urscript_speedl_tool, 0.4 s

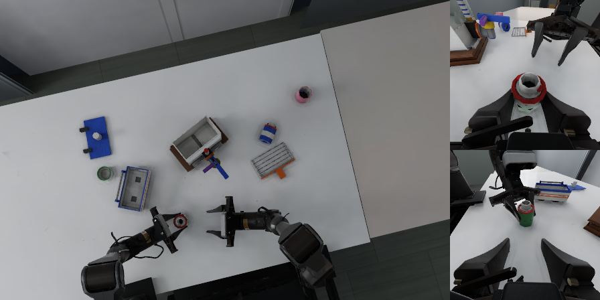R -53 1453 -29, -88 48 -2, -2 2 100, 61. L -158 1472 -29, 77 50 41, 47 0 -88, 48. Camera 1499, 0 99 15, 100 0 0

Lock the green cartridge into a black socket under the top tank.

speedl(in_tool([0.000, 0.000, 0.000, 0.00, 0.00, 0.00]), a=5) # right
rq_move(98) # right
speedl(in_tool([0.083, 0.000, -0.050, 0.09, -0.03, 0.05]), a=5) # left
rq_move(162) # left
